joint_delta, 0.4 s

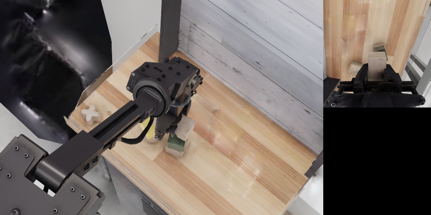R joints 7 0 31 1 59 -95, 259 34 98, 1 -1 -100, -98 -20 0, 28. Camera 9 -165 877, 30 27 -92, 67 -74 0

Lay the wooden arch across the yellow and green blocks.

R519496521501486517472
